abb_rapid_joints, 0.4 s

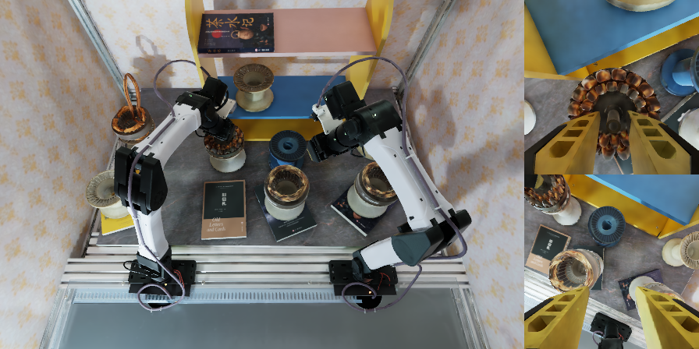R joints 26 82 97 -82 1 0, 271 -174 282, 35 16 -92, 43 -90 0, 56. L joints -19 110 99 -55 0 0, 423 131 155, 36 -14 -92, -38 -93 0, 30. Camera -177 -13 949, 48 1 -87, 0 -100 -1
T_ROB_R: MoveAbsJ [25.7,82.3,97.4,-82.0,1.1,0.2], vmax, fine, tool0;
T_ROB_R: g_MoveTo 55.9;
T_ROB_L: MoveAbsJ [-18.8,110.2,98.8,-55.4,0.4,0.3], vmax, fine, tool0;
T_ROB_L: g_MoveTo 30.4;

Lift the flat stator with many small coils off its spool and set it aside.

T_ROB_R: g_MoveTo 56.2;
T_ROB_L: MoveAbsJ [-18.8,110.4,99.0,-55.7,0.6,0.2], vmax, fine, tool0;
T_ROB_L: g_MoveTo 0.0;
